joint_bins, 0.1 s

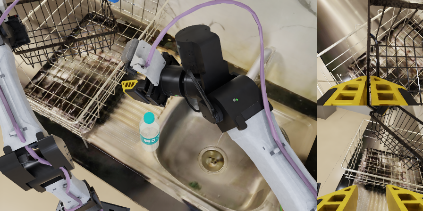R joints 48 92 108 -45 -29 -27, 236 147 409, 16 89 -42, 98 -9 19, 30. L joints 41 93 113 -66 6 3, 322 483 353, 59 36 -72, 56 -82 5, 3. Camera -85 10 922, 46 11 -88, 23 -97 0

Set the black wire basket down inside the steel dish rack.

128 129 129 127 128 127 85 121 123 112 137 118 114 0
